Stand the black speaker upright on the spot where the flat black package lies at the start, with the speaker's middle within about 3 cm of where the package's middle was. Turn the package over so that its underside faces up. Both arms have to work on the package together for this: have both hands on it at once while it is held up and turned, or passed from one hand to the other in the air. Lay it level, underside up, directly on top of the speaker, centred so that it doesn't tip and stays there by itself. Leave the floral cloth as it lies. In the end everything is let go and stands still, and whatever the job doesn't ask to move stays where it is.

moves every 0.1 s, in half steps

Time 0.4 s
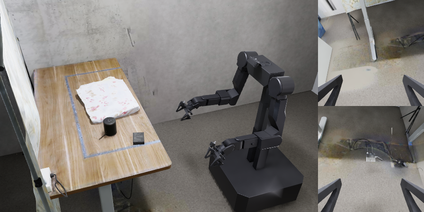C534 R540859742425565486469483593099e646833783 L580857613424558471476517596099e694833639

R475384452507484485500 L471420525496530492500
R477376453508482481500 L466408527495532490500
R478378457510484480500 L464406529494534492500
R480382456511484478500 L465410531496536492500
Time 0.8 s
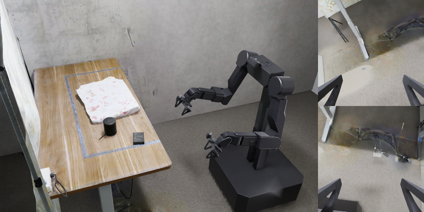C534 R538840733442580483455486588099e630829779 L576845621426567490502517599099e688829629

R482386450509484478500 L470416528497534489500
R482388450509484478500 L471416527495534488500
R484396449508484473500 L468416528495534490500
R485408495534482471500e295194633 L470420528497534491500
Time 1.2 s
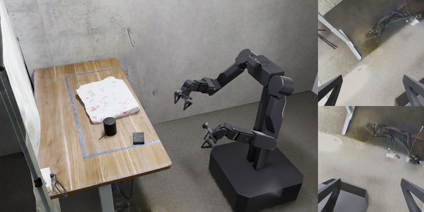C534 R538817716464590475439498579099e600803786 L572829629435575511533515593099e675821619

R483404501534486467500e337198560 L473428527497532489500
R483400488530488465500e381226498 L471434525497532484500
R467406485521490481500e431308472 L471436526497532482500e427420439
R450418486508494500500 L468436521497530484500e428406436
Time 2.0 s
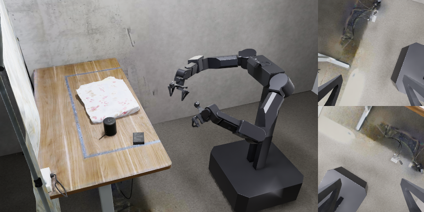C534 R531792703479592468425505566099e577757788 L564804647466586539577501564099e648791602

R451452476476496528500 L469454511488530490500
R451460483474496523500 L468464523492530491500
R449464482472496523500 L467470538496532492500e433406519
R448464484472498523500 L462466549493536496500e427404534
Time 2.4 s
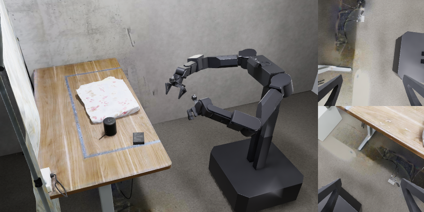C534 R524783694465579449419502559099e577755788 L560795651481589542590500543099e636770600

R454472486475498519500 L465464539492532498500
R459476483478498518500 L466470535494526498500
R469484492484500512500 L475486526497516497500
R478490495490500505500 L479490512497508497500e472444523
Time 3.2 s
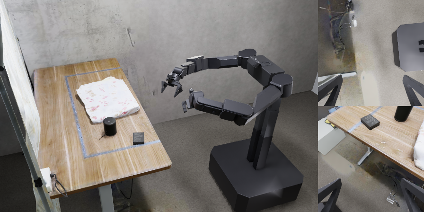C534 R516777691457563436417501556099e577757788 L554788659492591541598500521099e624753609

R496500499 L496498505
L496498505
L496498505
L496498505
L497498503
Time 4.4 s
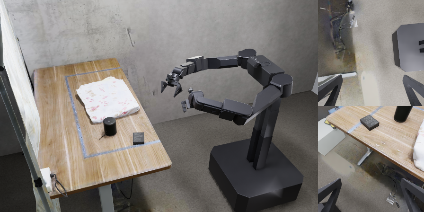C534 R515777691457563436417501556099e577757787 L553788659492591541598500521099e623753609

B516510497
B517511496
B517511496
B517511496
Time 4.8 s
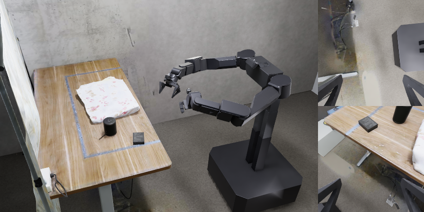C534 R511777689456563436418501557099e574757785 L550788657492591541598500520099e619753606

B517511496
B517512496
B517512496
B517512496
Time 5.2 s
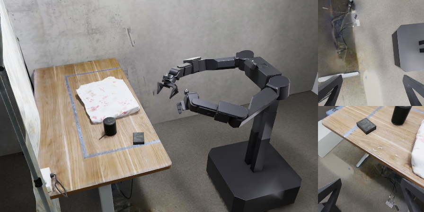C534 R508777687456563436418501557099e572757783 L547788655492591542598500519099e615753603

B517512496
B517511496
B517511496
B517511496
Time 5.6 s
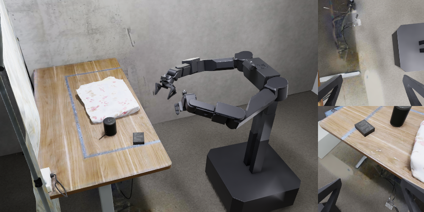C534 R504777684455563437419501558099e569757780 L542788652492591542598500518099e611753600

B517511496
B517512496
B517512496
B517512496
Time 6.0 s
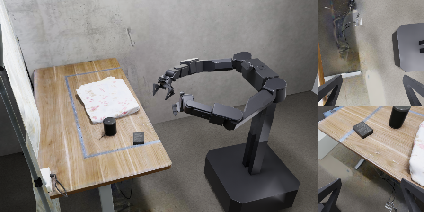C534 R501777682455563437419501559099e566757777 L538788650493591542598500517099e607753597

B517512496
B517511496
B517511496
B517511496
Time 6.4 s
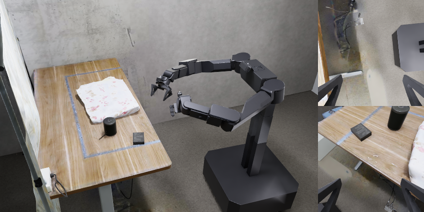C534 R497777680454563437420501559099e563757774 L535788647493591542599500517099e602753594

B517511496
B517512496
B517512496
B517512496
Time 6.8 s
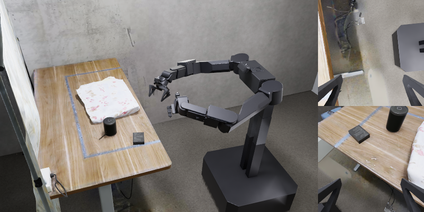C534 R494777678454563438420501560099e560757772 L531788645493591542599500516099e598753591

B517511497
B517511497
B517511496
B517511496
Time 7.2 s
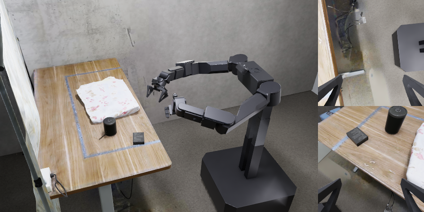C534 R490777676453563438420501561099e557757769 L527788642494591542599500515099e594753588

B517512496
B517512496
B517512496
B517512496
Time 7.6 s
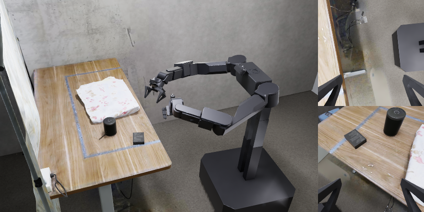C534 R487777674453563438421501561099e554757767 L523788640494591542599500514099e589753585

B517511496
B517511496
B517511496
B517511496
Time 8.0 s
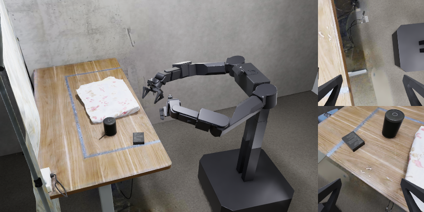C534 R483777672452563439421501562099e552757764 L519788638494591542599500514099e585753583

B517512496
B517512496
B517512496
B517512496
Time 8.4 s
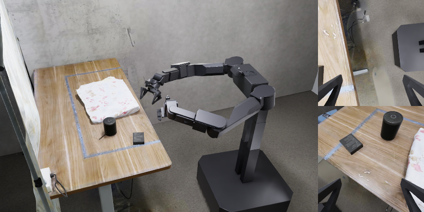C534 R479777670452563439422501562099e549757762 L515788636495591542599500513099e581753580

B517511496
B517511496
B517511496
B517511496
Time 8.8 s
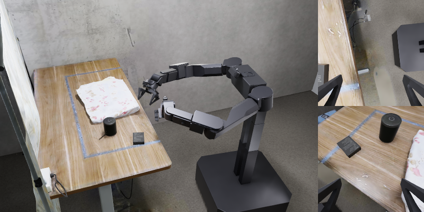C534 R476777669451563439422501563099e546757760 L512788634495591542599500512099e577753577

B517512496
B517512496
B517512496
B517512496
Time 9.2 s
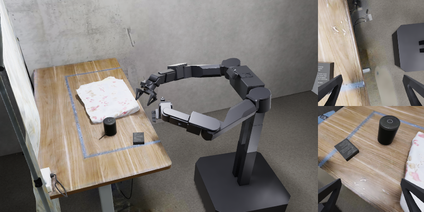C534 R472777666451563440423501564099e543757757 L507788631495591542599500511099e572753574

B517511496
B517511496
B517511497
B517512496
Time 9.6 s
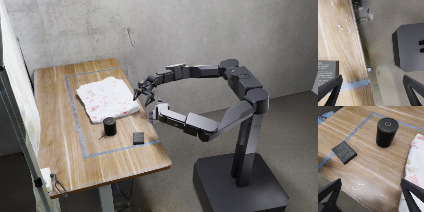C534 R468777665450563440423501564099e540757754 L503788629496591542599500510099e567753572

B517512496
B517512496
B517512496
B517511496
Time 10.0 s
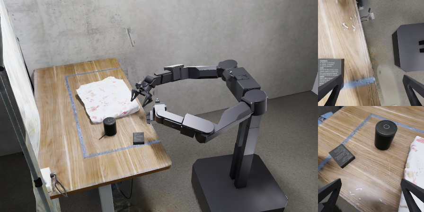C534 R465777663450563441424501565099e537757752 L499788627496591542600500510099e563753569

B517511496
B517511496
B517511496
B517512496
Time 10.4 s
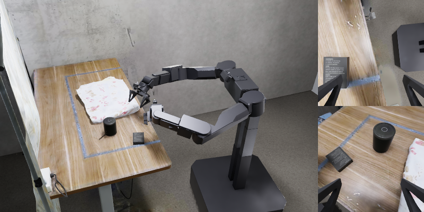C534 R461777661449563441424501565099e534757750 L496788625496591542600500509099e559753567

B517512496
B517512496
B517512496
B517511496
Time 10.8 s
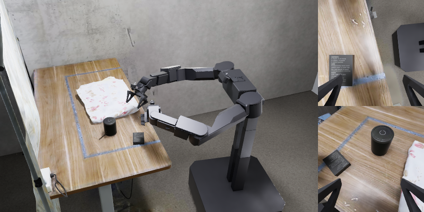C534 R457777659449563442425501566099e531757747 L491788623497591542600500508099e554753564

B517511496
B517511496
B517511496
B517512496
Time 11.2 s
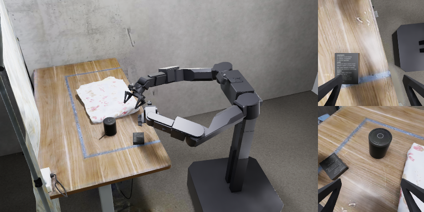C534 R453777658448563442426501567099e528757745 L487788621497591542600500507099e549753562

B517512496
B517512497
B517512496
B517511496
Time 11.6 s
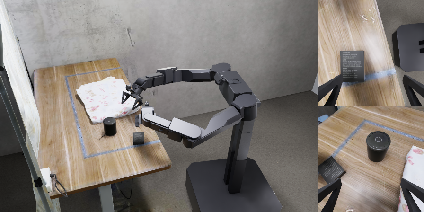C534 R450777656448563442426501567099e524757743 L483788619497591542600500506099e545753559

B517511496
B516511496
B516512496
B516512496
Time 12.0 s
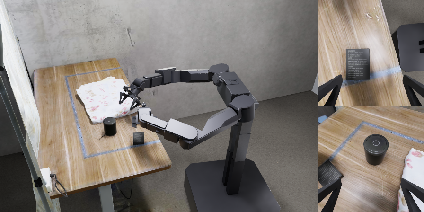C534 R446777654448563443427501568099e522757741 L480788617498591542600500506099e541753557

B517512496
B517512496
B517511496
B517511496
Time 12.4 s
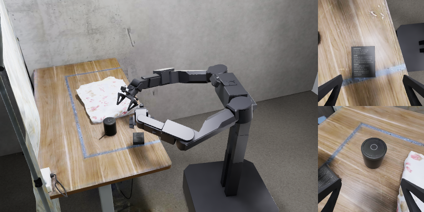C534 R443777653447563443427501568099e519757738 L476788615498591542600500505099e537753555

B517511496
B517512496
B517512496
B517512496
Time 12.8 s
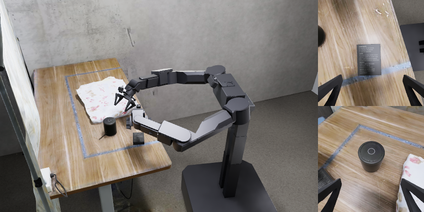C534 R438777651447563444428501569099e515757736 L471788613498591542600500504099e531753552

B517512496
B513509497
B508506499
B504504499
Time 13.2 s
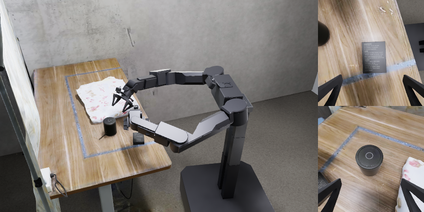C534 R435777649446563444428501569099e513757734 L468788612499591542600500504099e528753550

hold
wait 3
R493510495502496500500 L501512506
R487518488502492500500 L502522512
R473538478502486500500 L507546527502498498500
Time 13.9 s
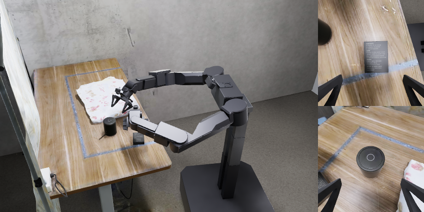C534 R434778647449562440424500565099e512758732 L466789612496591541600502506099e528753550

R463550471502482500500 L511568540503496496500e497514508
R466548485503490496500 L519566539503502494500e497502506
R465546487503496496500 L517562520492504497500
R466538485502496500500 L507548523
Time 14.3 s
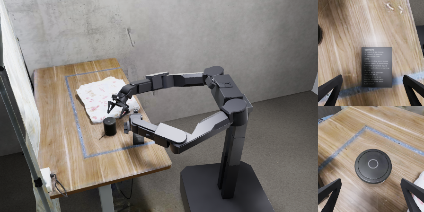C534 R429787642455561435418501557099e509759724 L467799617496591542600501508099e527755552

R470538480504498499500 L514550532500502498500
R477528477 L516554532
R478518485 L515544526e497516510
R481514489 L509532521e497510508
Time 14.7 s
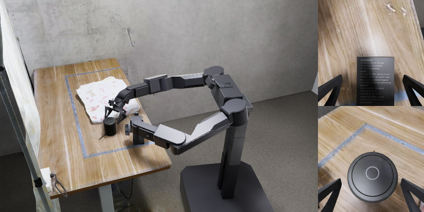C534 R425793637457562435417502556099e506759716 L468806622497590543600500508099e526758554

R485512492 L507532511
R489508492 L506526513
R491506495 L507526509
R491504493 L507530507
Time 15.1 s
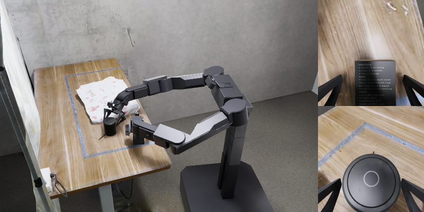C534 R423795635456562435418502557099e506759713 L468808623496591542600501507099e526759555

R491506493 L505532507
R491506491 L505530509
R493502495 L505526507
R494500499 L506522503
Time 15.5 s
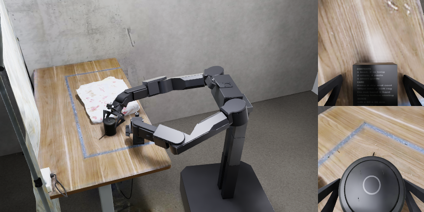C534 R422797633457562435418502557099e505759710 L468810625496591542600501507099e525760556

R496494503 L506518501
R498494502 L506516501
R498494502 L506516501
R498494502 L504514501
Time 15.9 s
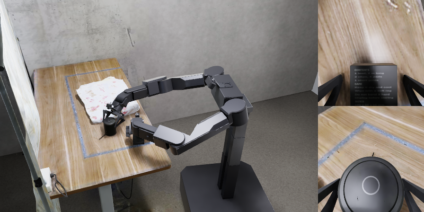C534 R422797633456563435418502557099e505759710 L468812625497591542600500507099e525761556

R498496502 L500506500
hold
hold
hold
R500502500500500500494 L500502500500498500494
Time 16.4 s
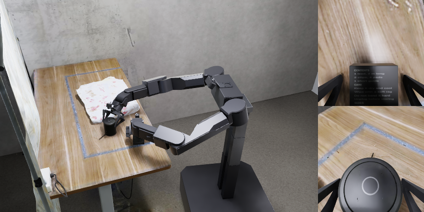C534 R422796634456563436418501557098e505758710 L468812625497591542600500507098e525761556

R500502502500500500494 L500502500500498500494
R500502502500500500488 L502500500500500500488
R500502502500500500488 L504502501500502500488
R498502502500500500488 L502500500500500500488
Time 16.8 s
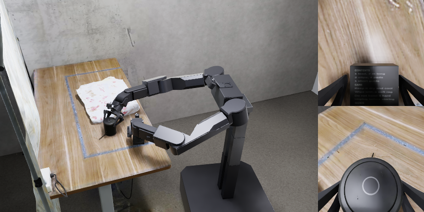C534 R422796633456563435417501556081e505758710 L468812625497591542600499508080e525761556

R498500502500500500488 L500500500500500500488
R498500502502500500488 L502502500500500500488
R498500500500500500488 L502502498500500500488
R498500500500502500494 L502500500500500500488
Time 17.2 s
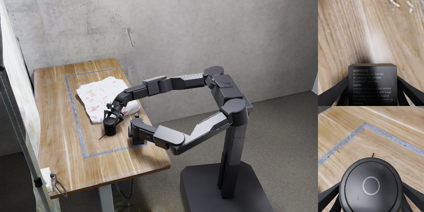C534 R422796633457563435417500556078e505758710 L468812625497591542600499508069e525761556

R500500500500502500494 L502502498500500500494
R500500500500500500494 L502502498500500500494
R504494499500498500504 L502488498504500501494
R504488499 L503478496506500501504
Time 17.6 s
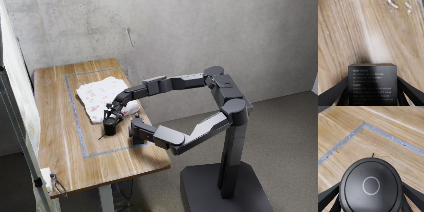C534 R422796634456563436418500557078e505758710 L469812626498590543600499507069e526761556

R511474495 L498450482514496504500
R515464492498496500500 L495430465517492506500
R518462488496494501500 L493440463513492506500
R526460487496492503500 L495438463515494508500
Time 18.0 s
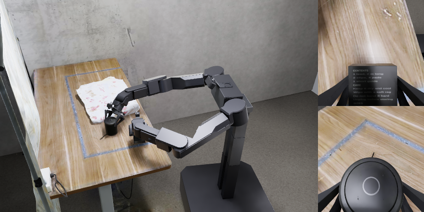C534 R424796633458566437417501556078e505758710 L470805621496586551599499511069e529761550

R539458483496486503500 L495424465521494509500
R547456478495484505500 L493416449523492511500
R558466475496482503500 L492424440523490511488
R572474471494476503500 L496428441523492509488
